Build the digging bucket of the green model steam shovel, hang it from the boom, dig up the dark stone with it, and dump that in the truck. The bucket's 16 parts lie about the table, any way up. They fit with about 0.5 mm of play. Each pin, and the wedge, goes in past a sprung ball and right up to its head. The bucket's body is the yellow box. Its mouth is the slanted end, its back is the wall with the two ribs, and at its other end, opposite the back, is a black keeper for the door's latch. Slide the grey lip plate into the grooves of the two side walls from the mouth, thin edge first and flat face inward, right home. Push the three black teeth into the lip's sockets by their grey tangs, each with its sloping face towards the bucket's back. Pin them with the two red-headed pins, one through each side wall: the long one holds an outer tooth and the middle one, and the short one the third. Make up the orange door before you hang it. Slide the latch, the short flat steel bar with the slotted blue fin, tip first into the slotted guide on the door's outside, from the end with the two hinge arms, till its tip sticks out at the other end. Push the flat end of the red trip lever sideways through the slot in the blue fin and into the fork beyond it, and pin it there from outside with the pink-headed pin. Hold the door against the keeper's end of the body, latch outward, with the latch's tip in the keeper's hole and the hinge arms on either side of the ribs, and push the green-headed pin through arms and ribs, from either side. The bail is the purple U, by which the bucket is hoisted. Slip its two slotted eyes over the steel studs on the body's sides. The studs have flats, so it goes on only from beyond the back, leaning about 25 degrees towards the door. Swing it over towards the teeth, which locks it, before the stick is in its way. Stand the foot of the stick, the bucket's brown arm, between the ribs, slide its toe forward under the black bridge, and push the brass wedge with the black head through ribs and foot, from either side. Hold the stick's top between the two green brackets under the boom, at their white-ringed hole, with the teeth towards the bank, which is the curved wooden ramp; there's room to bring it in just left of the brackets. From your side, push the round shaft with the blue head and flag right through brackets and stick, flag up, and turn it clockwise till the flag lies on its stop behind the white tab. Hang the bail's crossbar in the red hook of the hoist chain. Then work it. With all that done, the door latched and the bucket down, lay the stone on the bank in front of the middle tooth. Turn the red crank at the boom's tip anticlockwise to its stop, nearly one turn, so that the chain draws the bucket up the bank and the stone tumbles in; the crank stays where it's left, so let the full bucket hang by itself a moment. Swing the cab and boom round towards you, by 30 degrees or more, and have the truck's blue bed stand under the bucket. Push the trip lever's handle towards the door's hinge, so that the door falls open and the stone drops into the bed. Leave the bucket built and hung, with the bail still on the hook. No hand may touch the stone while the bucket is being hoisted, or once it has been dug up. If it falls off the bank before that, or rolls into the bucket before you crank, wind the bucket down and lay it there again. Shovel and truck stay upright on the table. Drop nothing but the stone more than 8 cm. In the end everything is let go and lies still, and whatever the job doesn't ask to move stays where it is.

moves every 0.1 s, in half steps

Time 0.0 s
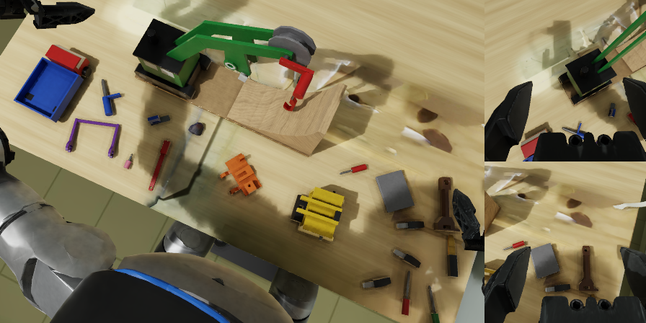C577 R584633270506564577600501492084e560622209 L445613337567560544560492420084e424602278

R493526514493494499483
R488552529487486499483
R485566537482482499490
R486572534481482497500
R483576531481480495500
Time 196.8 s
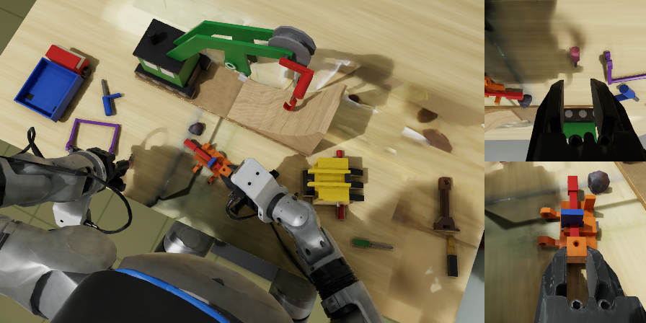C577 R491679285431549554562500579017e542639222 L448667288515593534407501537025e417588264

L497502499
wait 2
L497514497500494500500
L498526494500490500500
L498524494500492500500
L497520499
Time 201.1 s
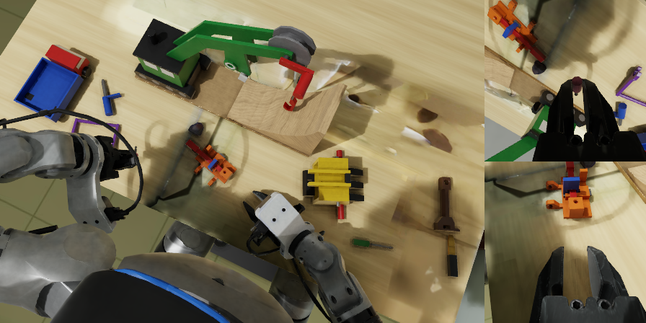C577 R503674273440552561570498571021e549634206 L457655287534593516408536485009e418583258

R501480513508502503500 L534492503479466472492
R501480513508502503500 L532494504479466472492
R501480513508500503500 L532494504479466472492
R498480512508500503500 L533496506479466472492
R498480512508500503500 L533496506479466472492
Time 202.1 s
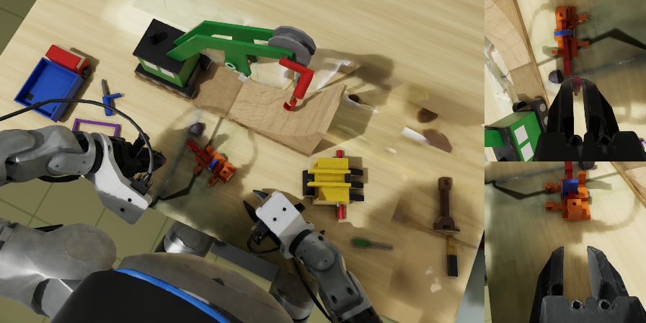C577 R503674273440551561570498571021e549634206 L469655287561579512446551433009e417587262

R499484509508500503500 L530494505479466472492
R499486509507500501500 L530494505479466472492
R501486508507500501500 L532494504478466472492
R501490508 L530494505478466472492
R501490508 L530494505478466472492
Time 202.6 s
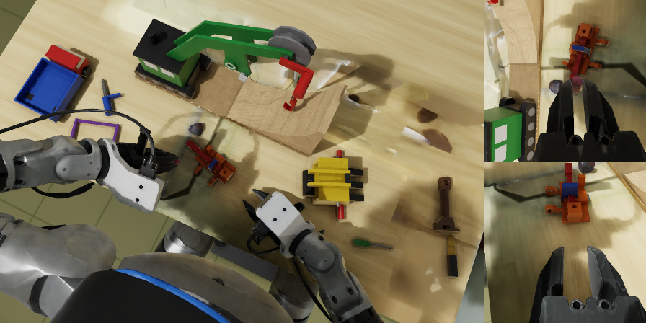C577 R502673273439550561570497571021e549634206 L474655287571569516474547415009e417590265

R501490508 L532494504479466472492
R501488508 L532494504479466472492
R501488508 L533492501479466472492
R500490506 L531492502479466472492
R500490506 L533492501479468470492
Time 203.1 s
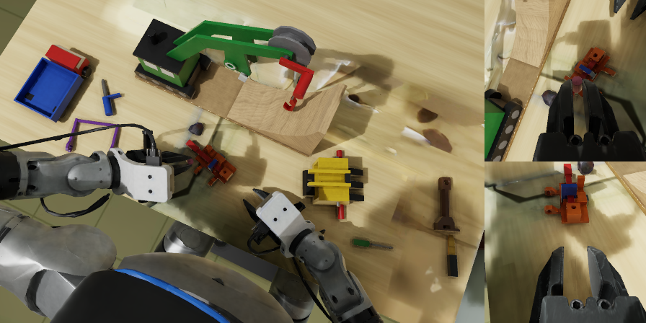C577 R503673273439550562570497571021e549634206 L480655286578558525504535406009e418594268

R500492506 L532496504479468470492
R500490506 L532498504479466472492
R500492506 L529508507478466474492
R500492506 L528512505479466472492
R500492506 L526518506480468474492
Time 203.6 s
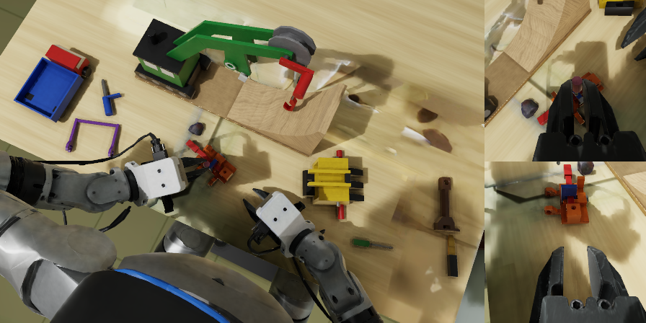C577 R503673274439550562570497571021e549634206 L486658285581547535532515406009e419604272

R500492506 L521520509484472478492
R500492506 L517516510488478481492
R500492504 L510508509495486487492
R500494504 L509504507495488489492
R499494503 L511504506496488491492
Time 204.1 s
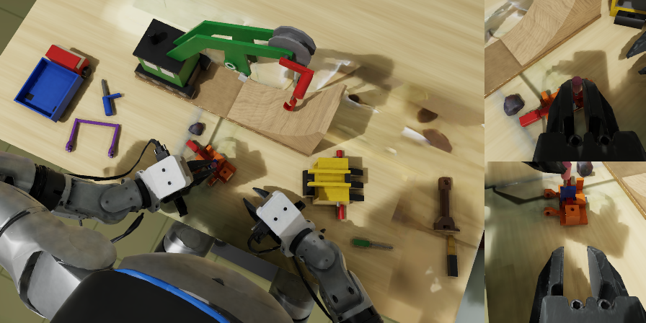C577 R503673274439549562570497571021e549634206 L489662286580542542545504411009e422612273

R499496503 L515506505493488488492
R501496502 L513506505493486488492
R501496502 L512506508495486487492
R501496502 L511502506495490489492
R501496502 L508498508499494492492
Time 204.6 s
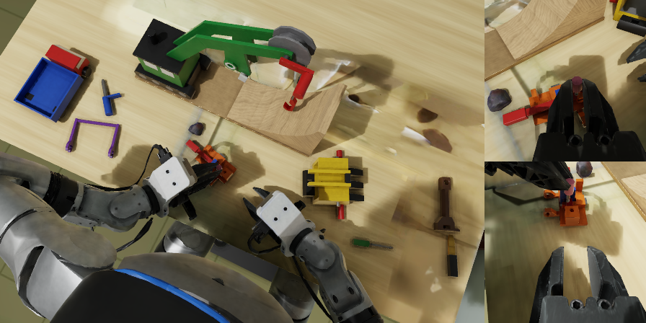C577 R503672274439549562570496571021e549634206 L490665286579539546552497414009e423618273

L506494508
L505492507
L506492504
L506492504
L506492504
L506492504
L506492504
L506492504
L505494502
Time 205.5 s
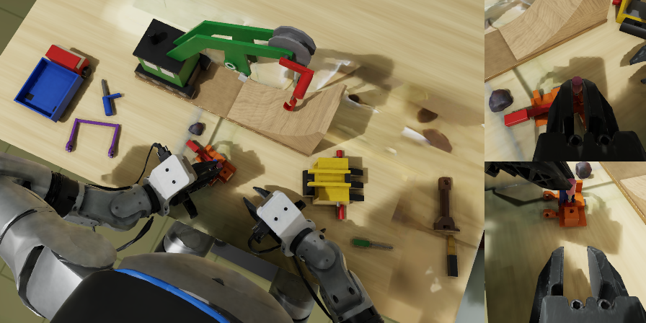C577 R503672274439549563570496571021e549634206 L491665286579539547553496415009e423618273

L504496500
L503496501
L503496501
L503496501
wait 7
L503506497503504501492
L504510494505508502492
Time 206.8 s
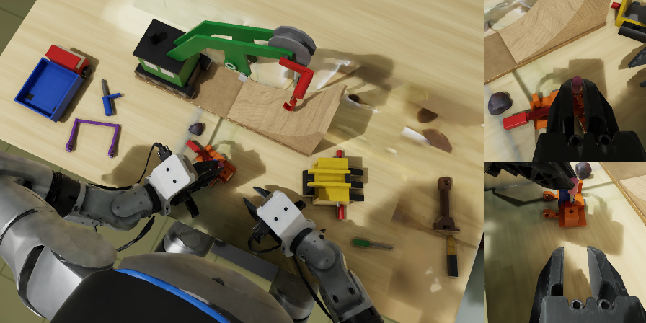C577 R503672274439549563570496571021e549634206 L491665286580538547552496415009e424618273

L503512492507510501492
L502512495505508502492
L502512495
L500514496
L500516496
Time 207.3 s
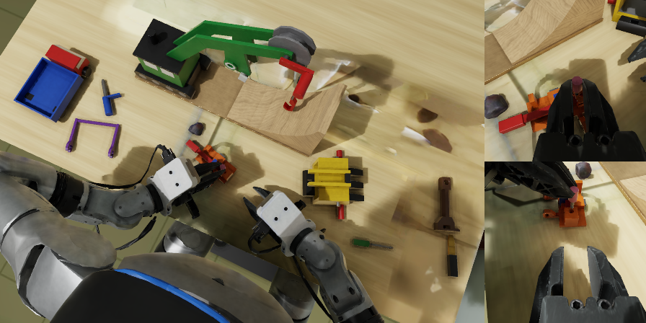C577 R503672274439549563570496571021e549634206 L492666286581537546549498413009e424620273

L499512498
L497510497
L496510495
L496510495
L496510495
L496510495
L496510495
L496510495
L496510495
L496510495
L496510495
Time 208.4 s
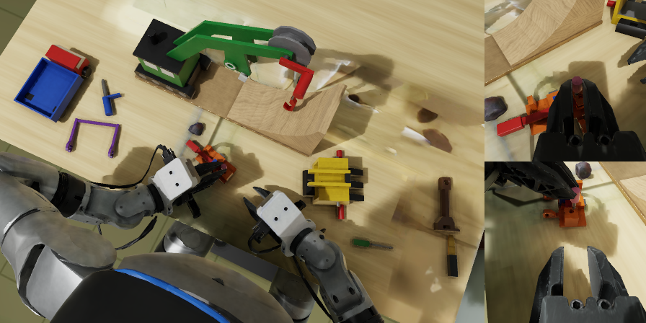C577 R503672274439549563570496571021e549634206 L492667286582535546549498413009e425620273

L496510495
L497510497
L497510497
L497510497
L497500497
L499492498500500500492
L500490494
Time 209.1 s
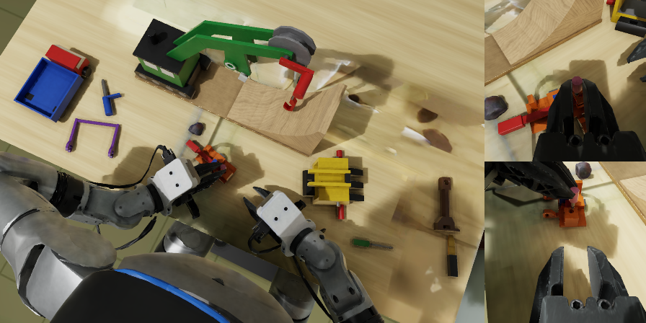C577 R503672274439549563570496571021e549634206 L492666286581536545549499413009e425620273

L502488490
L503488492
L502492495
L499496498
L500496500
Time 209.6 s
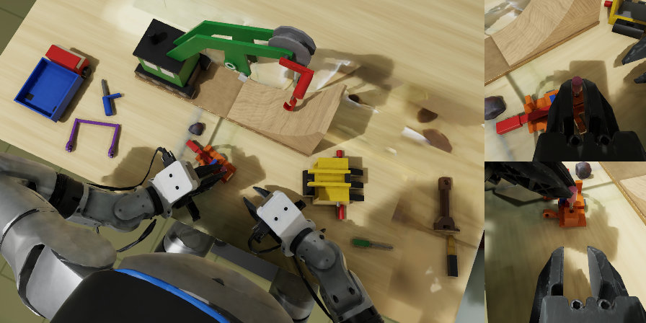C577 R503672274439549563570496571021e549634206 L492665285582536545549499413009e424620273

L502496499
L502496499
L502496499
L502496499
L502496499
L502496499
L500496500
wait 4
L500502500
L502506499
L502510499
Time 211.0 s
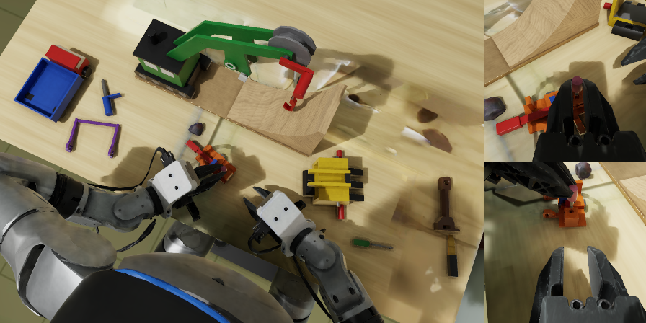C577 R503672274439549563570496571021e549634206 L493665285582535545549498413009e424620273

L500514500502500499492
L500510500
L500506500
hold
hold
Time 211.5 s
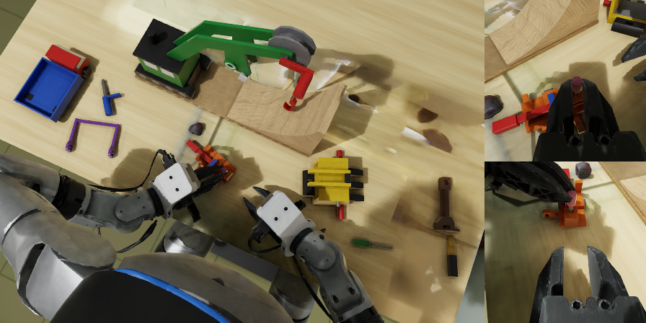C577 R503672274439549563570496571021e549634206 L493667284582535545549499413009e425621273

L498508501
L498514501
L498514501499500503492
L498514501
L498516501
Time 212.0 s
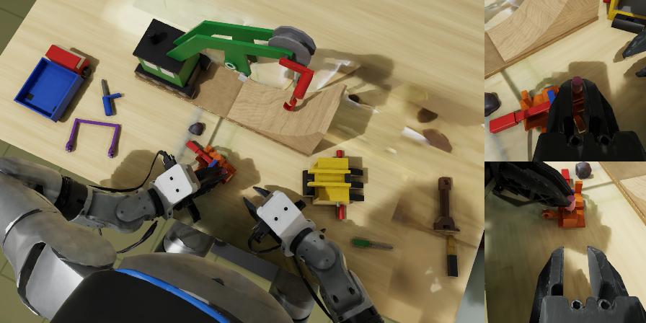C577 R503672274439549563570496571021e549634206 L492669284582535545548499413009e425622272

L496518502
L494516500497498503492
L491518499499498507492
L491518499497498508492
L488522496497498508492
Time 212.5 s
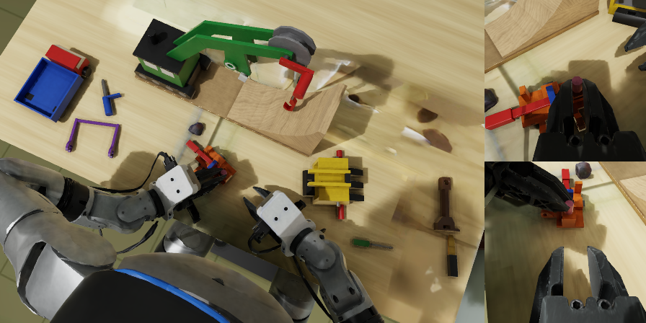C577 R503672274439549563570496571021e549634206 L492670284582536545548499412009e426623272

L487522495497498508492
L486522497498498510492
L487522495498500510492
L488522496496500510492
L488520496498498510492
L488522496498498510492
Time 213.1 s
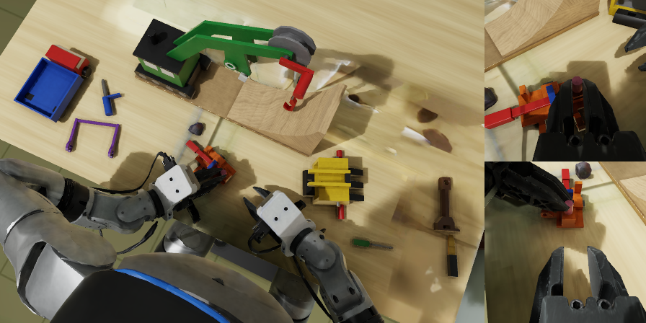C577 R503672274439549563570496571021e549634206 L492670284582535545549498413009e426624272

L491514499499498507492
L496510500500500506492
L496510500500500506492
L498506501500500504492
L501502502501500502492
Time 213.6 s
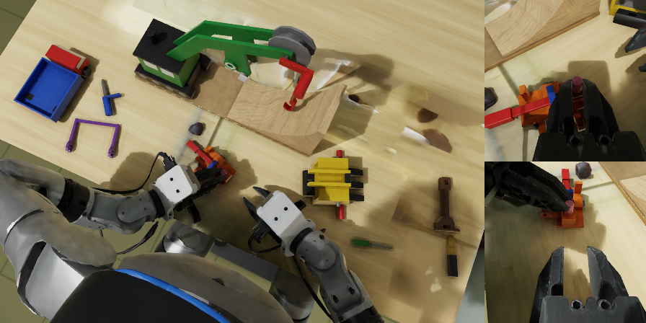C577 R503672274439549563570496571021e549634206 L492670284582535545549498413009e426624272

L501502502
L499502503
L499504503
L499504503
L499504503
L499504503
L499504503
L499504503
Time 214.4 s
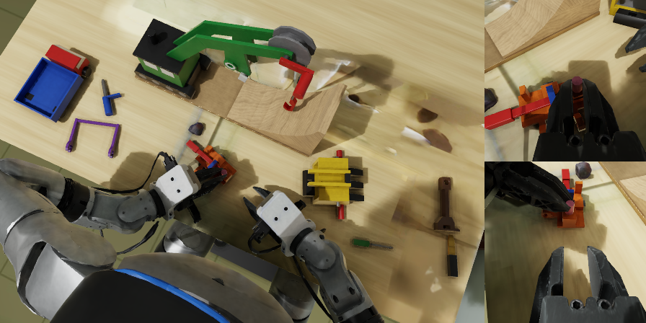C577 R503672274439549563570496571021e550634206 L492670284582535545549498413009e426623272

hold
hold
hold
R504474488498498494522 L489498494500500500514
R508446477494494492522 L478492488500500500508
R509430470494492490513 L472488484500500500505
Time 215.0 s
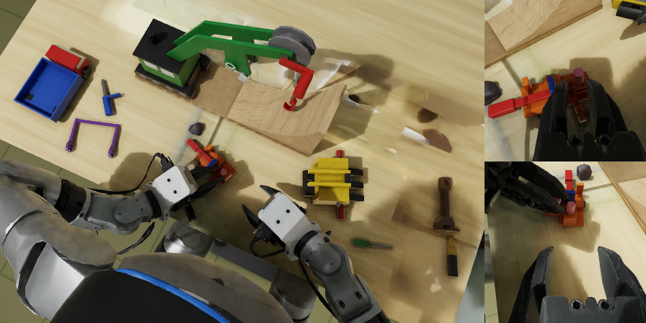C577 R504667272440552561568494573042e553631205 L490671284581537546550500413017e424622271

R512426471493488488500 L470474480499506498500
R518426471490486482500 L467470479500510500500
R518438475490486482500 L470472480498512501500
R526454478487482479500 L476470484498522505500
R539468484483480475500 L476466490498530512500
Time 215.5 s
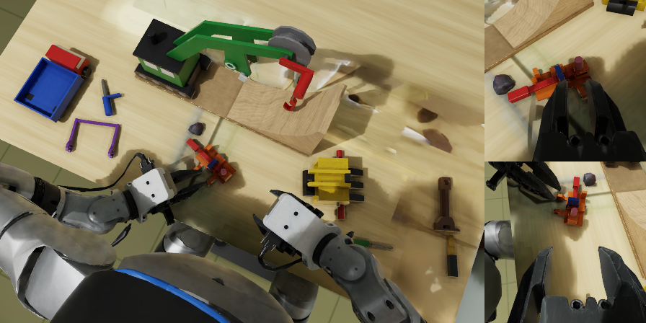C577 R509653267441563550558490581043e561620208 L483665282583540538541503409017e420613270

R555480492481476469500 L471462497501536517500
R557490496481476469500 L471466493499536518500
R561502501481478469500 L472468495497538519500
R564508503480480467500 L474470494497538519500
R570510506482480466500 L478472498500536520500
